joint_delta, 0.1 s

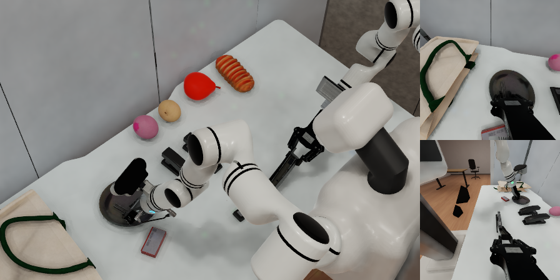R joints 62 78 -42 59 -127 -64 17, 284 -143 89, 3 77 -64, 100 -3 0, 28. L joints -91 -106 -123 65 -20 -15 166, 479 238 21, 53 13 -84, 25 -97 1, 24. Camera -230 621 1426, 43 -39 -82, -68 -74 0

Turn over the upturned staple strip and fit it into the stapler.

R500500500500500500500497 L505497501496500501500499
